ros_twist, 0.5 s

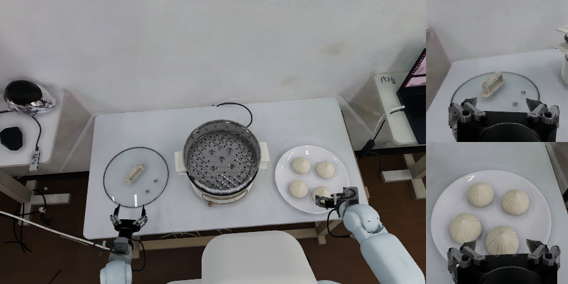R 413 -436 101, 57 1 -82, 0 -100 -1, 90. L 433 328 113, 92 -4 -40, -9 -99 -12, 90. Camera 0 18 1390, 47 -2 -88, -8 -100 -2

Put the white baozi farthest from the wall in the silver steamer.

right_twist: {linear: {x: 0.003, y: -0.003, z: -0.032}, angular: {x: 0.01, y: 0.11, z: -0.02}}
right_gripper: {position: 0.090}
left_twist: {linear: {x: 0.000, y: 0.000, z: 0.000}, angular: {x: 0.00, y: 0.00, z: 0.00}}
left_gripper: {position: 0.090}
